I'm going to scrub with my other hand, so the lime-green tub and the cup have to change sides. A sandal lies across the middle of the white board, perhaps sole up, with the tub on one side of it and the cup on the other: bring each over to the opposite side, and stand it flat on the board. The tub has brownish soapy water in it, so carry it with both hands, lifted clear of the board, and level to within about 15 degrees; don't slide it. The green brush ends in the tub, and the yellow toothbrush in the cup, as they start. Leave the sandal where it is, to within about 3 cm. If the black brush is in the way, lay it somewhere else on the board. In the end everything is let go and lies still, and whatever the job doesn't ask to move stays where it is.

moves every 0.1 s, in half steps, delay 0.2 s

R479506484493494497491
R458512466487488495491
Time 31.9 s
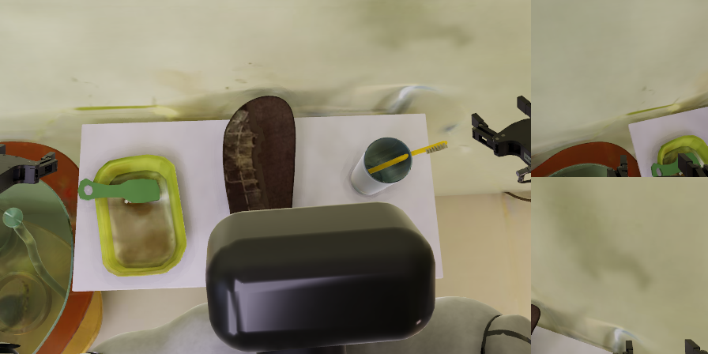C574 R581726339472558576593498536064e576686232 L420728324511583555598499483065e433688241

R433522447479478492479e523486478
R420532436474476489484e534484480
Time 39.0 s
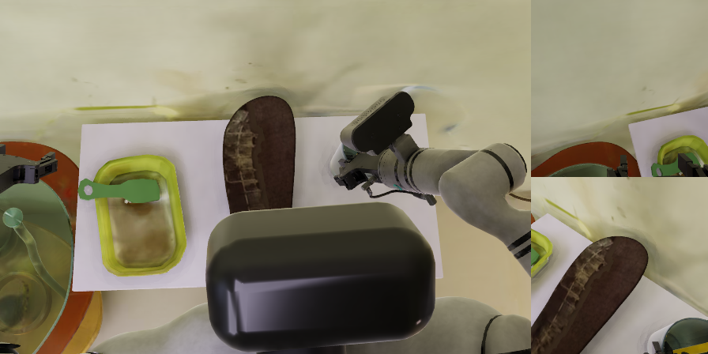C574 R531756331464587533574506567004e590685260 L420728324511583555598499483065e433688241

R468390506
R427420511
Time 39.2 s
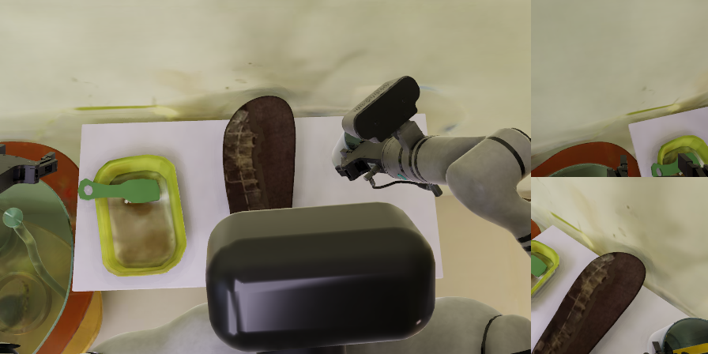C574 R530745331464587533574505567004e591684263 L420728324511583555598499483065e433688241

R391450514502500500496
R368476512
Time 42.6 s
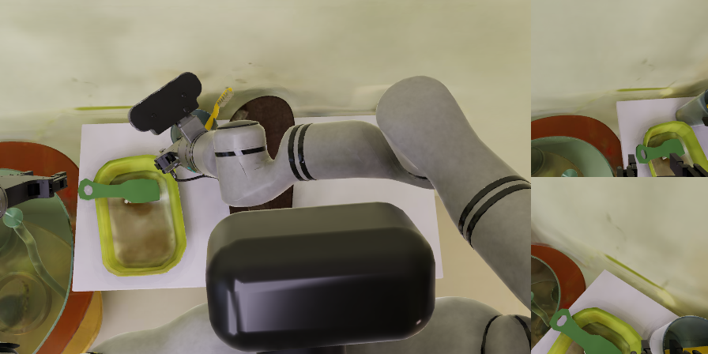C574 R466755335465588533577507563028e541657304 L424739318520588543598481493044e430687240

R523494445464524516500 L520546481483490483493e478492496
R524512439462524517500 L516548479483492483494
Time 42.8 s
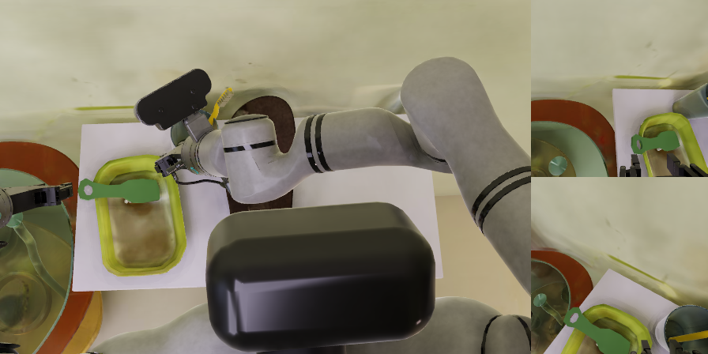C574 R467750329462589526581519555028e547655307 L428746315526589537596472499035e429687240

R520520439464524518500 L515548476483490483500
R518538436462524517500 L517540483487492483500
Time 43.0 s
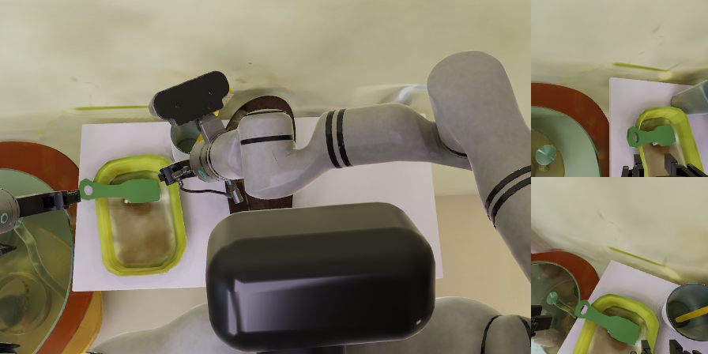C574 R469751323458589517584531545028e553657308 L429751312531590532594466504031e428686240

R516550436462524517500 L515538485487492483500
R516550446469522514500 L512530490488494486500e482494507
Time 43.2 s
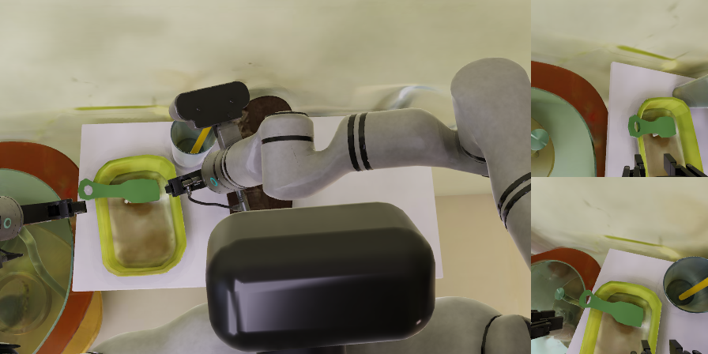C574 R471753319455588512585538537028e557660307 L430755311534589529592462508030e427686241

R511542451473516511500 L507524493492494490500e481492505
R505522472487508506500 L502510498
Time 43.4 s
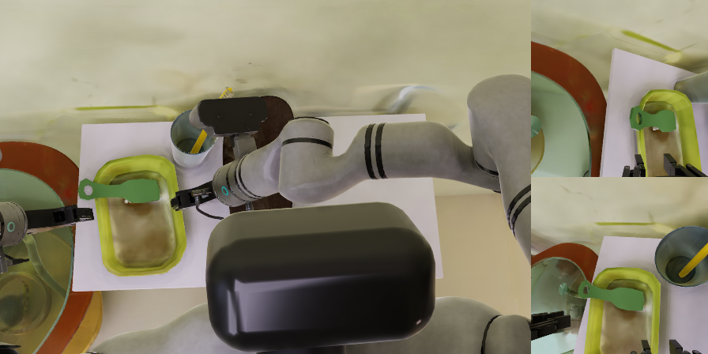C574 R472758313450587505585547525028e561665304 L432758309539588526589457512030e427686242

R502508490494504501500
hold
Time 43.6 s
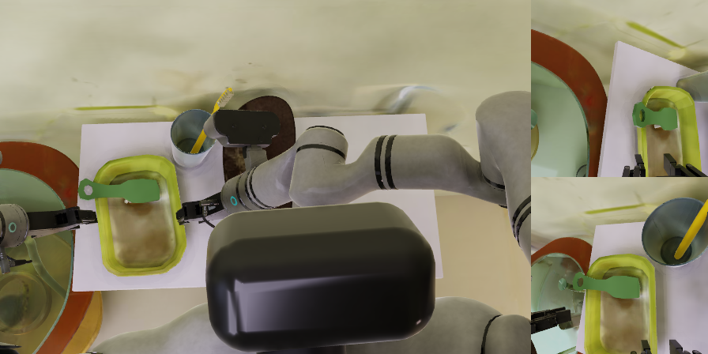C574 R474762309448585500584552516028e563668302 L433761308541588524588455515030e425685243

hold
hold
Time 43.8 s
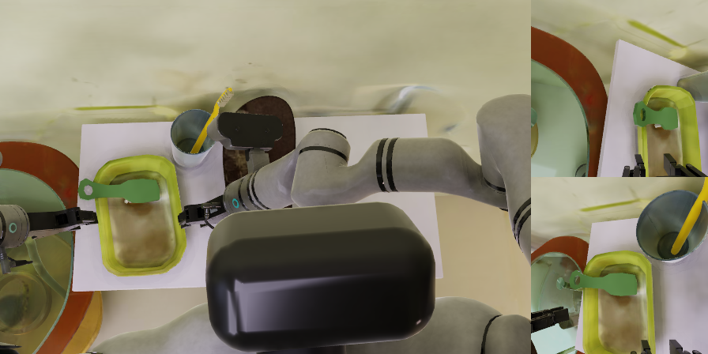C574 R474762308448585500584552516028e563668302 L433761308541588524588455515030e425685243

hold
R488520498 L509520506
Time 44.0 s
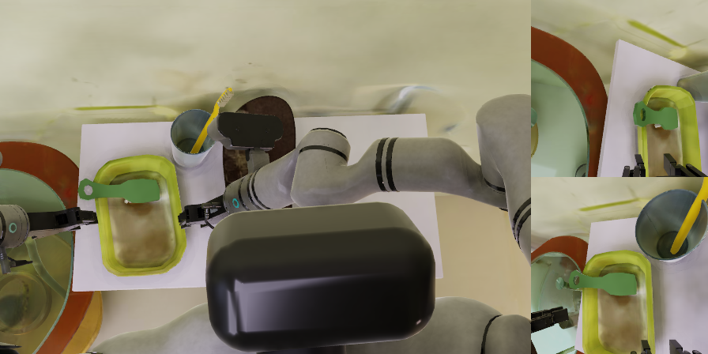C574 R473762308448585500584552516028e563668301 L433761308541588524588455515030e425685243

R478540498 L521540510
R473544493 L527548509
R471540491 L524544511
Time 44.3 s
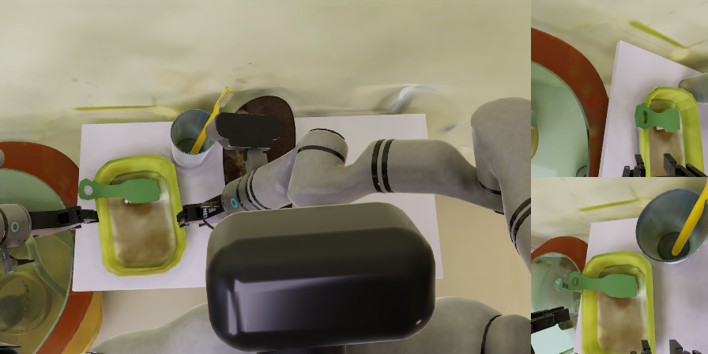C574 R472766309448585500584552516028e560670300 L434764309541588524588455515030e426686244

R473532493500502502489 L521536510500502500488
R477526494500502502489 L519530510500502500488e497498507
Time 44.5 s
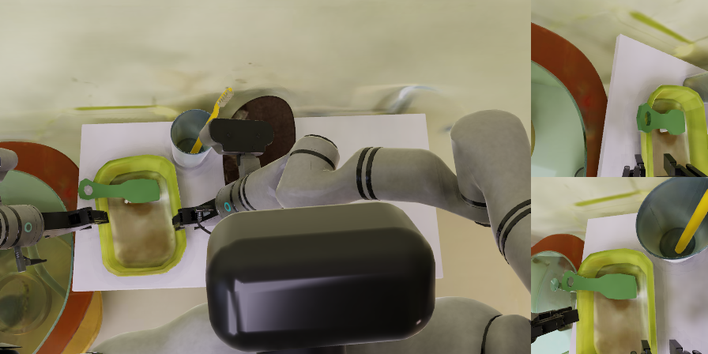C574 R470769309448585500584551516028e557671298 L436768310541588524588455515030e427686245

R487516493498500500475 L511518506500500500475e490496500
R495506495498502500481 L500506502500500500481
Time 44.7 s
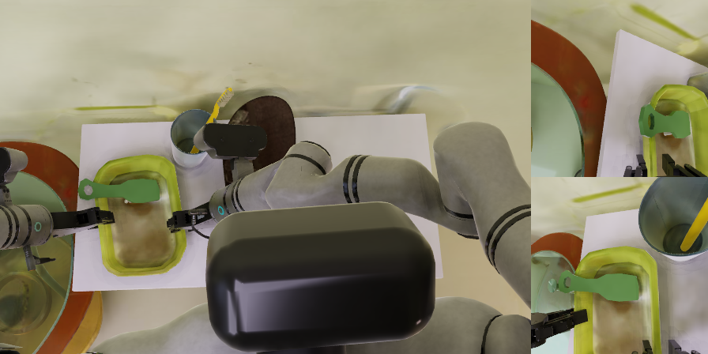C574 R468773309447585501584552516022e553673296 L438771311541588524588455515023e428686246

R498500498500500500491 L496500499500500500491
R500500500500500500495
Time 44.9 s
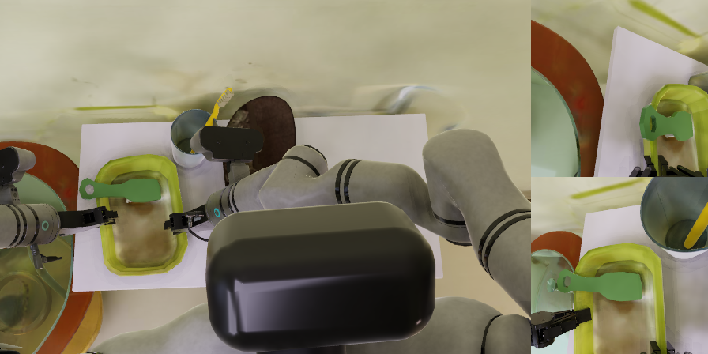C574 R467774308448585500584552515007e551673294 L439773311541588524588455515008e427686246

R500500500500500500495
R500500500500500500495
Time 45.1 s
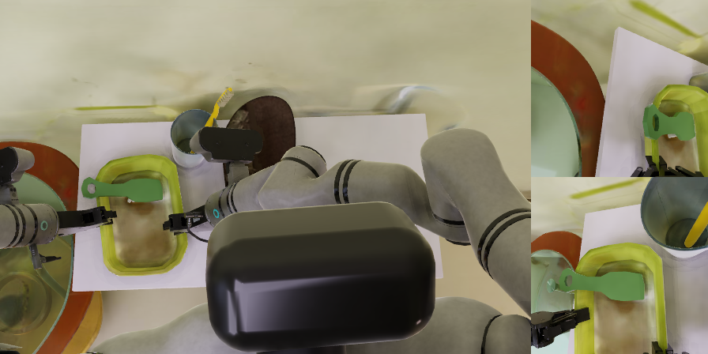C574 R466774308448585500584552515005e551673295 L439773311541588524588455514006e427686246

R499480494 L499480494
R500460490 L500460488
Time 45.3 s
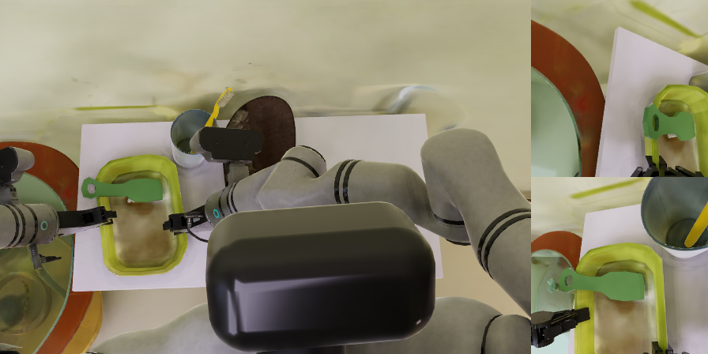C574 R466774308448585500584552515005e551673295 L439773311541588524588455514006e427686246

R501434486 L501434482
R502418480 L502418478
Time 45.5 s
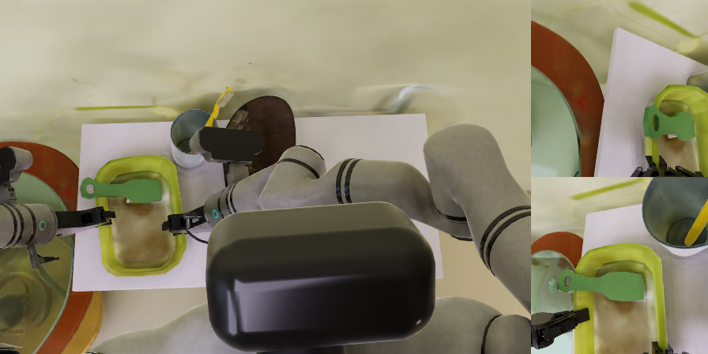C574 R466770307448585500584552514005e553671297 L438769310541588524588455515006e426686244

R510410481 L508412477
R519410485 L518410479e482490466
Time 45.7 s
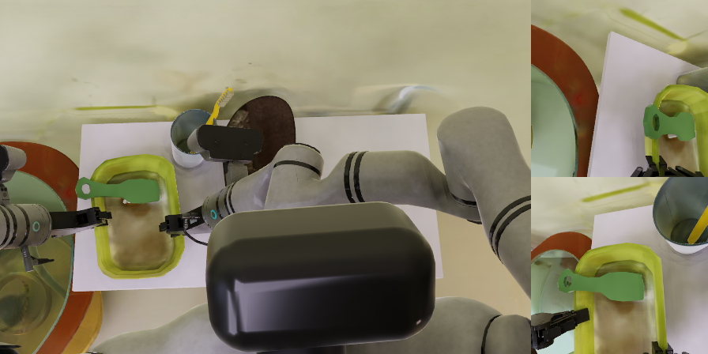C574 R466764305448585500584552513005e556669300 L439763308541588523588455515006e426686241

R553430498 L552430494e500498480
R584452508 L581452503
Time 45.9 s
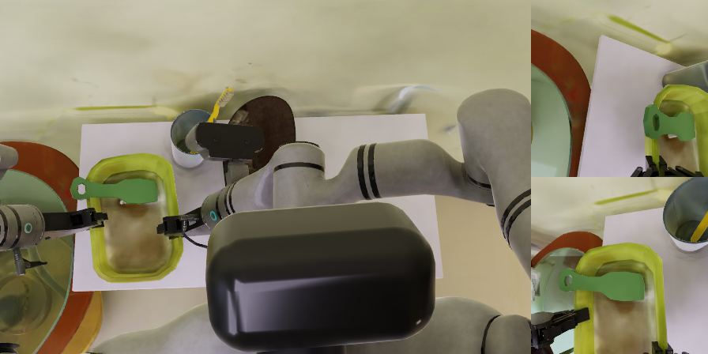C574 R468753302448585500584552514005e561665304 L440751306541588524588455515006e425685238

R606478520 L605478516
R613494525 L612494521
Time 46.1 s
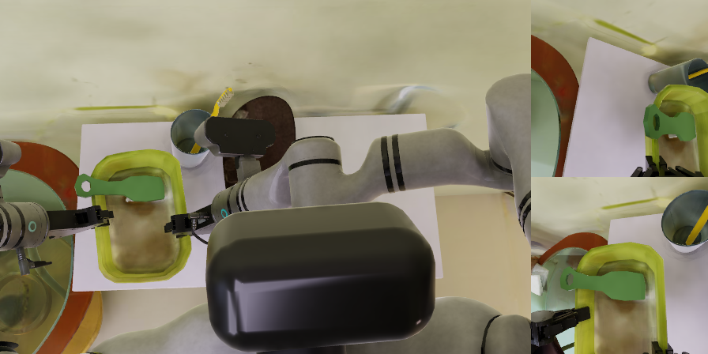C574 R473748302448585500584552516006e567663305 L445747306541588524588455515006e425685237

R616502530 L615498528e533512520
R616500532e605476471 L614498530e526508525
